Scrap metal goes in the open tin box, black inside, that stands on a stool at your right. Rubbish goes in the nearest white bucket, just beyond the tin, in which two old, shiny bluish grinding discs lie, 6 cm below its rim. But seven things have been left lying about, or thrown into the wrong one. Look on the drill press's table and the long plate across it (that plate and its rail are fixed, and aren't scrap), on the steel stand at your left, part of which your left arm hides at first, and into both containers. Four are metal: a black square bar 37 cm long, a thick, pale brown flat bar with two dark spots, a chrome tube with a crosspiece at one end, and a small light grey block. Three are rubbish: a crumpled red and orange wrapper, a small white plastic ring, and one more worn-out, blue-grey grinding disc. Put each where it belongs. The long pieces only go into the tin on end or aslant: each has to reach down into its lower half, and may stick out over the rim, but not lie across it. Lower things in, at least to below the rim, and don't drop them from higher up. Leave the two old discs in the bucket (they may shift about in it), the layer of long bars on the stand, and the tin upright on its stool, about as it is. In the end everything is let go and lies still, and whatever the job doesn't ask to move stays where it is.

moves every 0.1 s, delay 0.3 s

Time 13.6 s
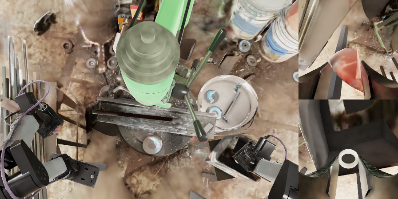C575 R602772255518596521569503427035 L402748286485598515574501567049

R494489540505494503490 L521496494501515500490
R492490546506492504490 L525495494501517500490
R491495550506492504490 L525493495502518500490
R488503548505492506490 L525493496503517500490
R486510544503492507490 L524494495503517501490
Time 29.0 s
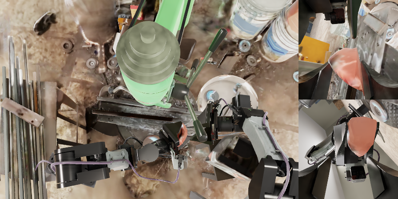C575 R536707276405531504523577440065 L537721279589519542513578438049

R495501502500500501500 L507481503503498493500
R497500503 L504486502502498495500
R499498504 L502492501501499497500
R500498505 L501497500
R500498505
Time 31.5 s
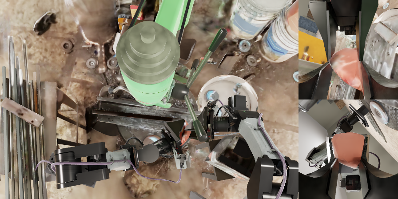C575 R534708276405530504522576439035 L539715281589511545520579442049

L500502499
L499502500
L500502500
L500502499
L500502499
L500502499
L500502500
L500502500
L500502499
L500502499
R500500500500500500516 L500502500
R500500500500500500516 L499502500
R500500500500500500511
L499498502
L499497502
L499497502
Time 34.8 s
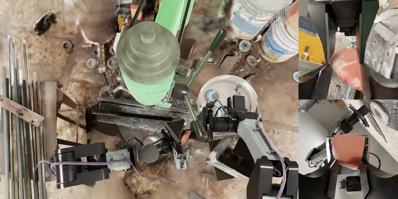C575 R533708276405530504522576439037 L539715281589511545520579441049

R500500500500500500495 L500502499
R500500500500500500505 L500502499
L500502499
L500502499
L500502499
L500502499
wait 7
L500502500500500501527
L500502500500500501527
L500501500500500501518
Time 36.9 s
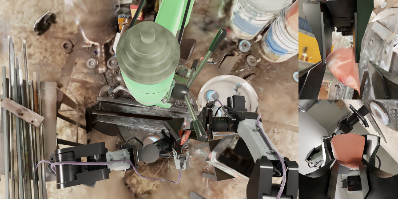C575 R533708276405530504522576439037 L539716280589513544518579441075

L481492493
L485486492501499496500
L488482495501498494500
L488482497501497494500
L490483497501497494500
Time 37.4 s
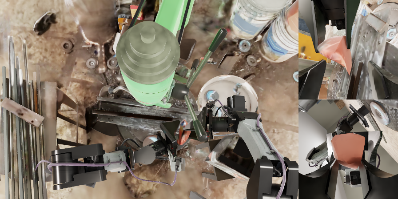C575 R533708276405530504522576439037 L534719277589517542514579440075

L491482498501497494500
L492482498501497494500
L492482499501497493500
L492484499501497494500
L495485500501497494500
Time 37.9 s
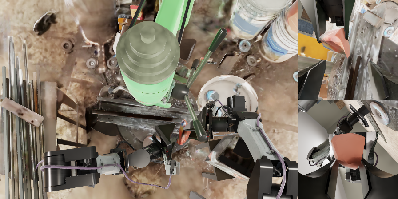C575 R533708276405530504522576439037 L530718275589517542513579440075

L497483501501497493500
L499483502501497493500
L499483503501497493500
L499483503501497493500
L499483503501497493500
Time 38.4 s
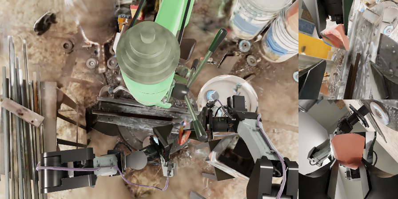C575 R533708276405530504522576439037 L528718274589518542512579440075

L500485502501497494500
L500490501500498496500
L500495501
hold
hold
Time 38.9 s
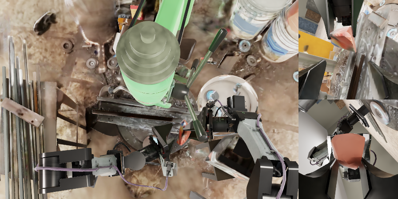C575 R533708276405530504522576439037 L528714275589512544518579441075

hold
hold
R511492493497498499500 L487507504495495502500
R521484485495497498500 L474512507491489504500
R519485487496497498500 L474513507492490505500
R526495500499499495500 L470518507491488506500
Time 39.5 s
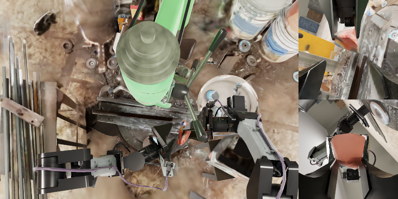C575 R533708275405530503522575438037 L528713275588511545520578441075

R529506511501499492500 L467523506490488508500
R535511523504500489500 L461526506489487509500
R530517520502500490500 L468521505491489508500
R528523520500500489500 L469520505492489507500
R526526523500500488500 L467522505492489507500
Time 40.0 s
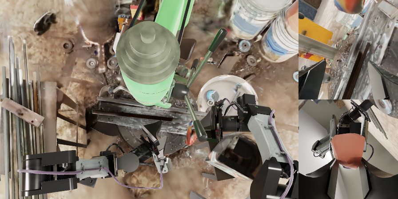C575 R543701279406534506524577441036 L516714278580517557530571436075

R530528531502502487500 L463522505491489507500
R527527525501502489500 L469519504493491507500
R527529527501502488500 L469518506493490506500
R528532532502503487500 L466520509492489506500
R531535538503504486500 L460520511491487506500
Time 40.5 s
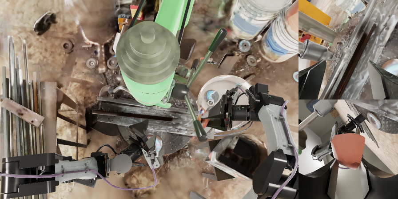C575 R551703288410541511529578444036 L506715280574521564538565434075

R526532530502504488500 L468518510493489506500
R527535531502504487500 L468519512493488506500
R528537534503505486500 L466522513492487506500
R532540542504506484500 L460522515491486506500
R528536534503505486500 L467518511493489505500
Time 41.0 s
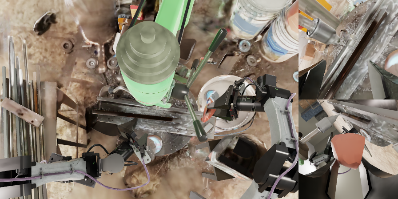C575 R557708297415550516535578448036 L497715282567524570547559434075

R528539534503505486500 L468518511493488505500
R529541535504505485500 L466521511492488506500
R532546540505506483500 L461521514491485505500
R528541532504505486500 L469519510493489505500
R529543531504505485500 L470520509492489505500
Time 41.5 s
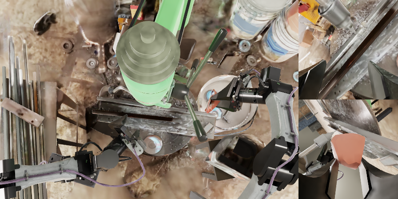C575 R564716310423559524544576452036 L486716288557528578560551438075

R531546533505505484500 L467521509491488505500
R533551537506505482500 L463519511490486504500
R534557536505505481500 L462519511490485503500
R534559534505505480500 L463521509489486503500
R534559532505505480500 L464522508488487503500
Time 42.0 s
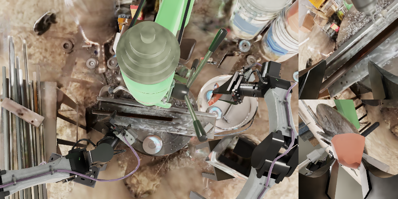C575 R569724318431566529551573454036 L477716293546530583571544445075

R533560530505504479500 L465521506488487502500
R532561529506503479500 L467520505488488502500
R530561528506503479500 L469520504487489502500
R529563526506502479500 L470518504487489501500
R529564525506501478500 L471515503487489499500
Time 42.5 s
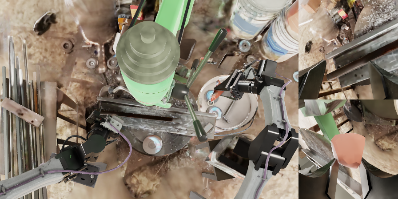C575 R575740326444576533561565455036 L463718299529534589584535459075

R529563525506500479500 L474511503488489498500
R526563523506499479500 L475508503489489497500
R525563522506499479500 L477505503489489497500
R524563519506499479500 L477504503490489496500
R523564518506499480500 L477503503490489496500
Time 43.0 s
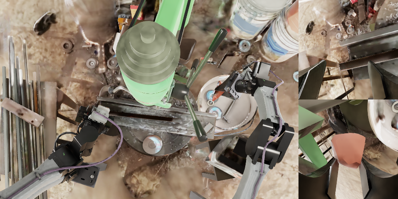C575 R582760331458583536571555456036 L449722303511543590593527475075

R523564517506499481500 L476504502489489496500
R522564517506499481500 L477503502489489496500
R520563515505499483500 L478504501489489496500
R518563512504499485500 L478505501489490495500
R516563510504499486500 L477507500488490496500
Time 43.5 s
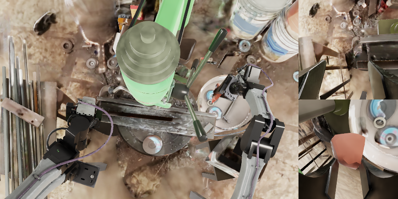C575 R585777333468587537578546458036 L438722306498548588597521491075

R515564507503500488500 L473507500486488495500
R513565505503500490500 L471506500486486494500
R512552506503500491500 L479506499488490495500
R511546505503500491500 L477507497487489494500
R511542506504500491500 L473508497486487492500
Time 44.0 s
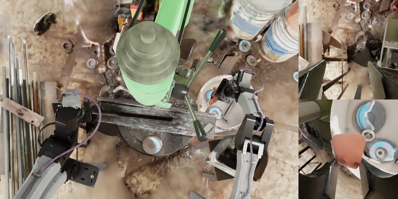C575 R586795334474589537582541459036 L424722308483556581598515511075

R511534507504500492500 L463507498485483491500
R510529504503500492500 L463508497485482490500
R510524501502500492500 L464510495484483489500
R510521501502500492500 L465510495485483488500
R510520502502500492500 L479507496489490490500
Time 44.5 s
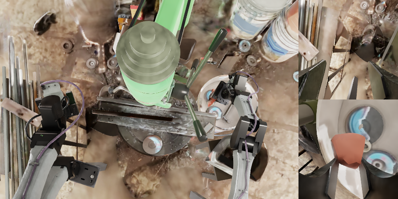C575 R587804335475589538582541460036 L408724309468567568594510534075

R510520502502500492500 L479508495489490489500
R508518500502500494500 L475510494488488488500
R505513499501500496500 L478509494489490489500
R504506501 L476510494489489489500
R502502501 L475511493489488487500
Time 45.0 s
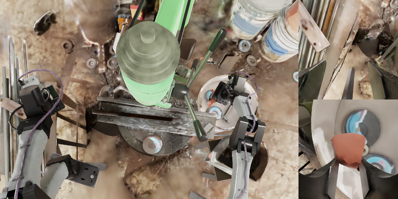C575 R588808335478589539584538460036 L393726309462576552585506553075

L478511494490489488500
L475513493490488487500
L475514492490488486500
L476513493491488487500
L475516492492488487500
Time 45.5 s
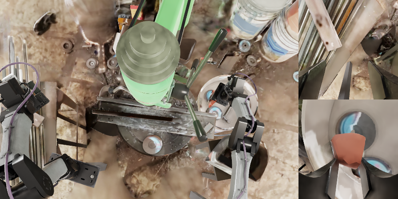C575 R589810335480590540585536461036 L378728308460583538573504568075

L475518492492488486500
L475519493492488485500
L474523494493488486500
L477526495494489486500
L479528495494490487500
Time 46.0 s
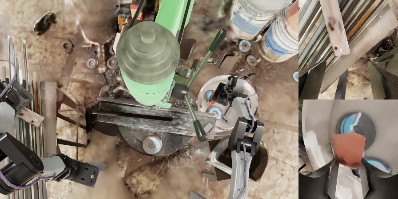C575 R589809335480590540585536461036 L364731308461588527560502580075

L484526495495492488500
L493526494495495489500
L500526494496497490500
L503526494496499490500
L502525495497499491500
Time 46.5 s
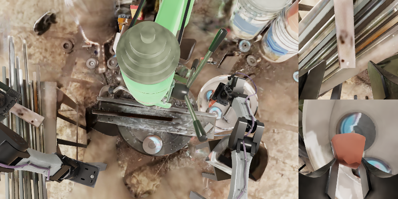C575 R589809335480590540585536461036 L352738308463591520549501587075

L501522496498499492500
L500520497498499493500
L501519498498499493500
L501519498498499493500
L501519497498499493500
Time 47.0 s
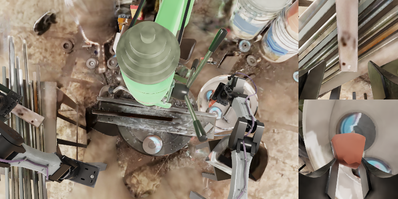C575 R589809335480590540585536461036 L351744307466593517548501588075

L501516497499499494500
L502513497499500494500
L503512497499500494500
L505512496498500493500
L505512496498500493500
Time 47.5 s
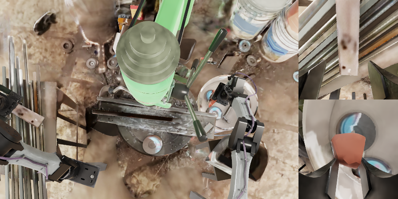C575 R589809335480590540585536461036 L350746307466593517547501588075

L505512495498500493500
L506511495497500493500
L506506496498500495500
L505502498498501497500
L504501497
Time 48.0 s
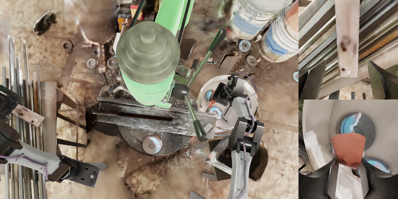C575 R589809335480590540585536461036 L350749307469594517547500588075

L503500498
L502500498
hold
hold
hold
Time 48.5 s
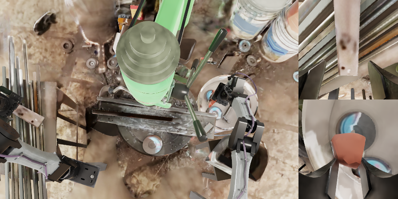C575 R589809335480590539585536461036 L352749306472595515547500588075

hold
R500500500500500500531
R500500500500500500531
R500500500500500499520
hold
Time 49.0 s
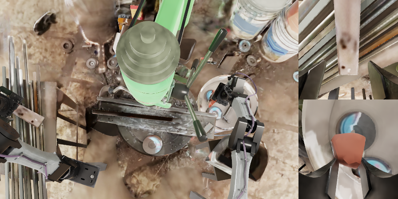C575 R589809335480590539585536461046 L352749306472595515547500588075

hold
hold
R502487498
R504473495502499499500
R505452486499502499500
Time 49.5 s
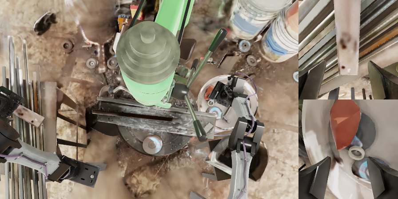C575 R589810335480590539585536461066 L352749306472595515547500588075

R510425494501503497500
R514424516507503495500
R512420517507504494500
R506425500502506495500
R497427479496508496500
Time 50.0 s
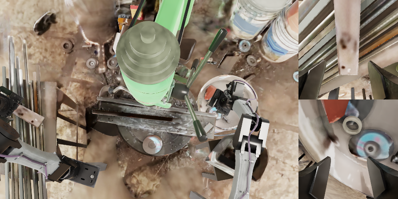C575 R587801323479593530584533457066 L352749306472595515547500588075

R494421478496509495500
R492417479497509495500
R488416479498509494500
R485420475497509494495
R485425469496510494495
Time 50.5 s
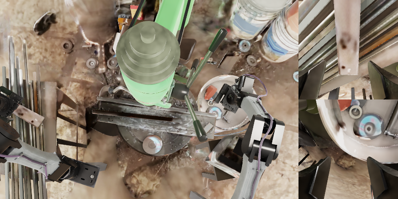C575 R587773318488595529583526450066 L352749306472595515547500588075

R484428465497511494494
R484429462497511493500
R482431460498511493500
R481432460499511493500
R478437456499511492500
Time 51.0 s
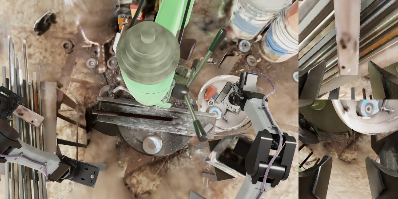C575 R580749310496596528580519444059 L352749306472595515547500588075

R476441453499512492500
R473446450500511492500
R471450448501512492500
R474460452503511492500
R478469458504511492500
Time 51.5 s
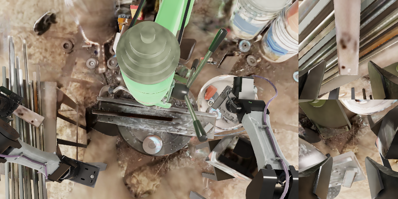C575 R569726297507595530577514438059 L352749306472595515547500588075

R485478465504511493500
R493485474504510494500
R499496480503508495500
R503504485502506496500
R503508487501504497500
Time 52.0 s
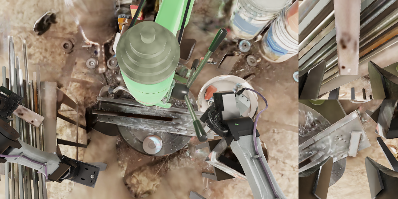C575 R557715284516593533575511434059 L352749306472595515547500588075

R503506492502503498500
R502502496504503498500
R501501499505502498500
R500501499505502498500
R501502499505502498500
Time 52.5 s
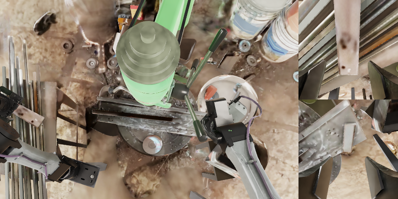C575 R557719279519594529573506432059 L352749306472595515547500588075

R501502499505502499500
R502499499505502499500
R502496500505502499500
R502494501505502499500
R503494501505502499500
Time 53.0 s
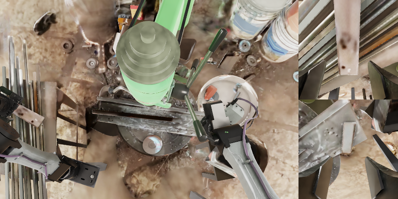C575 R556722278520594529574505432059 L352749306472595515547500588075

R503494500505502499500
R503494500505502499500
R503493500504502499500
R502494502503501500500
R501497502
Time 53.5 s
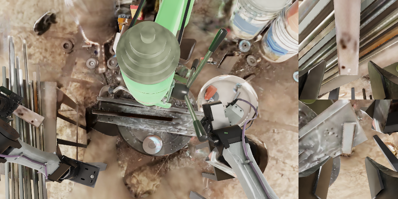C575 R556722278521593531573507432059 L352749306472595515547500588075

hold
hold
hold
R498511507502503500500
R495521514504506501500
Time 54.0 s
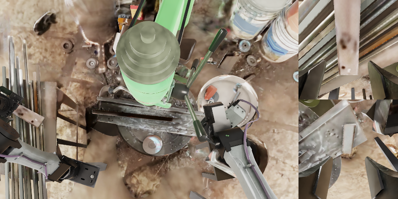C575 R557721278521592533573508432059 L352749306472595515547500588075

R497530514503505501500
R499536512501503500500
R501535508
R502531506498501500500
R502525505
R502523503
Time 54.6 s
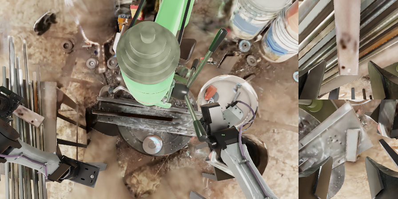C575 R556729281522591536570511429059 L352749306472595515547500588075

R503522499496500499500
R504522497495501499500
R504518497495501499500
R504515497496501499500
R504512497496501499500
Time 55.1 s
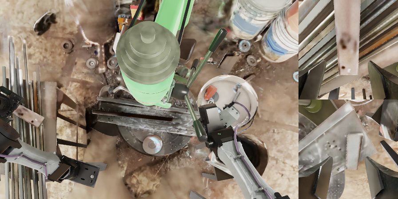C575 R556734282522591536570511429059 L352749306472595515547500588075

R504512497496501499500
R504512497496501499500
R504512497496501499500
R504510497497500499500
R502505498
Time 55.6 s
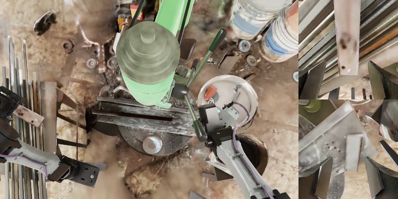C575 R556736282522591535570510429059 L352749306472595515547500588075

R501502499499500500460
R501502499499500500460
R500502499499500500460
R499501499499499501475
R499501499499499501475
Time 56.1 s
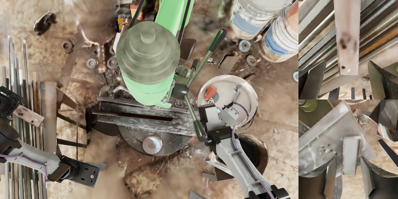C575 R557738282523592533569508428026 L352749306472595515547500588075

R499501499499499501475
R499498499
R499495499
R499486499
R499477499
R499467500
R497457503
R496459507504499501490
R496465507505499502490
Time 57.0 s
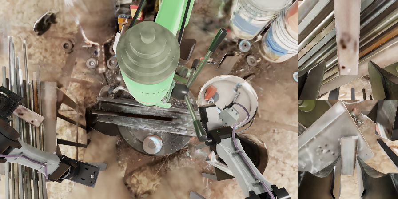C575 R558736280524593528569504427026 L352749306472595515547500588075

R496472505505499502490
R496475505505499502490
R496475507506499502490
R496475508506499502490
R496477508506499502490
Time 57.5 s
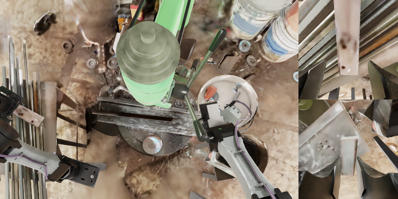C575 R558733280525593527569503427026 L352749306472595515547500588075

R496484506504499502490
R497494502
R498501499
R498502499
R499502500
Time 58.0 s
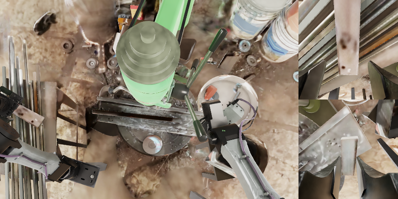C575 R557726282523592533569509428026 L352749306472595515547500588075

R499502501
R500502501
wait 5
R514503495500504497490
R528504490500509496490
R528504490500509496490
R537505485500512494490
R541503485501514492490
